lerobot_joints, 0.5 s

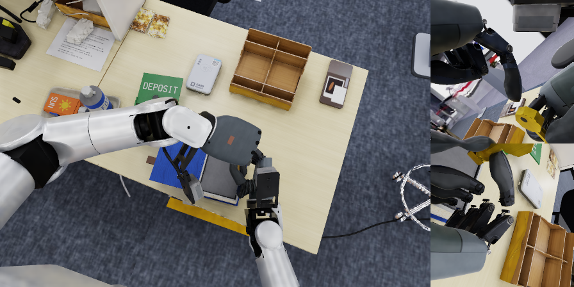R joints -7 9 29 -68 -4 -7 -21, 376 1 158, 16 98 8, 99 -16 1, 6, tips 22 91 49, 6 129 125, -22 86 78, -43 102 81, -63 119 75. L joints -59 12 -70 -83 -69 -24 -42, 373 11 209, 35 -8 -93, 13 99 -3, 36, tips 20 -58 60, 15 -139 138, -18 -102 59, -38 -117 64, -56 -130 67. Camera 195 -10 851, 28 9 -96, 29 -96 0
{"right_j1.pos": -6.8, "right_j2.pos": 9.5, "right_j3.pos": 29.5, "right_j4.pos": -68.4, "right_j5.pos": -3.6, "right_j6.pos": -6.9, "right_j7.pos": -20.8, "right_grip.pos": 6, "right_thumb_x.pos": 21.6, "right_thumb_y.pos": 90.9, "right_thumb_z.pos": 49.4, "right_index_x.pos": 5.8, "right_index_y.pos": 129.5, "right_index_z.pos": 125.0, "right_middle_x.pos": -22.4, "right_middle_y.pos": 86.4, "right_middle_z.pos": 78.1, "right_ring_x.pos": -43.2, "right_ring_y.pos": 102.1, "right_ring_z.pos": 81.5, "right_little_x.pos": -62.8, "right_little_y.pos": 119.4, "right_little_z.pos": 75.3, "left_j1.pos": -59.3, "left_j2.pos": 11.6, "left_j3.pos": -69.5, "left_j4.pos": -83.0, "left_j5.pos": -69.0, "left_j6.pos": -24.3, "left_j7.pos": -41.6, "left_grip.pos": 36, "left_thumb_x.pos": 20.0, "left_thumb_y.pos": -58.4, "left_thumb_z.pos": 60.0, "left_index_x.pos": 15.0, "left_index_y.pos": -139.4, "left_index_z.pos": 137.8, "left_middle_x.pos": -18.1, "left_middle_y.pos": -101.7, "left_middle_z.pos": 58.8, "left_ring_x.pos": -37.5, "left_ring_y.pos": -117.5, "left_ring_z.pos": 63.6, "left_little_x.pos": -55.5, "left_little_y.pos": -129.7, "left_little_z.pos": 67.3}

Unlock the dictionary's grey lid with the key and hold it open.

{"right_j1.pos": -6.8, "right_j2.pos": 9.5, "right_j3.pos": 29.5, "right_j4.pos": -68.4, "right_j5.pos": -3.6, "right_j6.pos": -6.9, "right_j7.pos": -20.8, "right_grip.pos": 0, "right_thumb_x.pos": 21.5, "right_thumb_y.pos": 90.9, "right_thumb_z.pos": 49.4, "right_index_x.pos": 5.8, "right_index_y.pos": 129.3, "right_index_z.pos": 124.9, "right_middle_x.pos": -22.4, "right_middle_y.pos": 86.4, "right_middle_z.pos": 78.1, "right_ring_x.pos": -43.2, "right_ring_y.pos": 102.1, "right_ring_z.pos": 81.5, "right_little_x.pos": -62.8, "right_little_y.pos": 119.4, "right_little_z.pos": 75.3, "left_j1.pos": -60.8, "left_j2.pos": 9.3, "left_j3.pos": -71.3, "left_j4.pos": -80.2, "left_j5.pos": -69.5, "left_j6.pos": -22.2, "left_j7.pos": -42.6, "left_grip.pos": 33, "left_thumb_x.pos": 20.0, "left_thumb_y.pos": -58.4, "left_thumb_z.pos": 60.0, "left_index_x.pos": 15.0, "left_index_y.pos": -139.5, "left_index_z.pos": 137.9, "left_middle_x.pos": -18.1, "left_middle_y.pos": -101.7, "left_middle_z.pos": 58.8, "left_ring_x.pos": -37.5, "left_ring_y.pos": -117.5, "left_ring_z.pos": 63.6, "left_little_x.pos": -55.5, "left_little_y.pos": -129.7, "left_little_z.pos": 67.3}
